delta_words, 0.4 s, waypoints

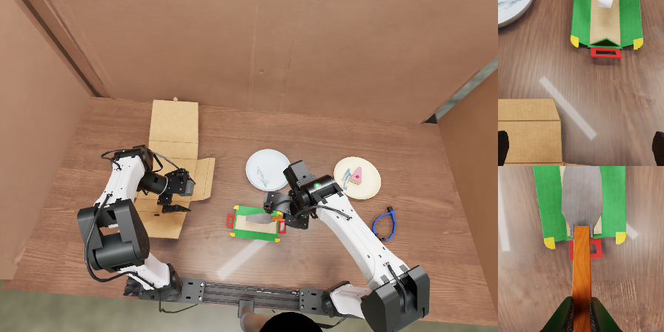R 141 771 203, -15 99 2, 20 1 98, 11. L -179 790 275, 68 73 -6, -9 0 -100, 90. Camera 932, 2 90 44, 100 -2 0

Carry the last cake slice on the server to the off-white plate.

R left 13 down 12 away 5 ccw 3 tipleft 1 close 11 L right 0 tipaway 0 open 1
